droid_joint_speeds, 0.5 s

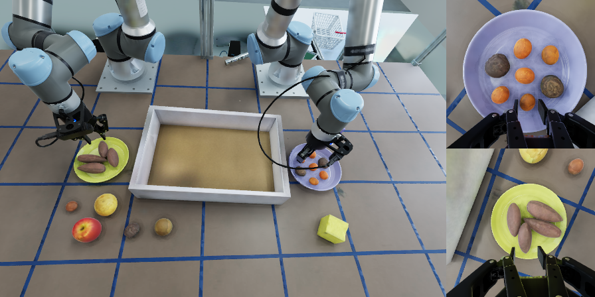R joints 69 -90 134 -136 -89 -43, 413 -377 80, 0 0 -100, 38 -92 0, 45. L joints -73 -103 -130 -36 90 -25, 452 375 33, 0 1 -100, 65 -76 0, 38. Camera 813 20 708, -50 6 -86, 2 100 6

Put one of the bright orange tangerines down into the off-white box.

[0.00, 0.16, 0.05, -0.21, 0.00, -0.01, 0.49, 0.00, 0.00, 0.00, 0.00, 0.00, 0.00, 0.72]
